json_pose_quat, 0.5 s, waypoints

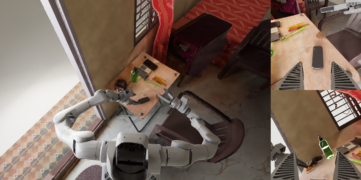R 551 -209 157, 57 82 10, 74 -46 -48, 118. L 511 -6 74, 33 -62 -71, -89 -46 -1, 83. Camera -123 -3 1322, 50 1 -86, 7 -100 3
{"right": {"position": [0.551, -0.209, 0.157], "rotation": [0.497, -0.655, -0.152, -0.549], "gripper": 0.118}, "left": {"position": [0.511, -0.006, 0.074], "rotation": [0.192, 0.792, -0.481, 0.325], "gripper": 0.083}}

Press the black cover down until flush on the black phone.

{"right": {"position": [0.551, -0.209, 0.158], "rotation": [0.496, -0.656, -0.154, -0.548], "gripper": 0.120}, "left": {"position": [0.507, -0.007, 0.078], "rotation": [0.199, 0.789, -0.483, 0.324], "gripper": 0.084}}
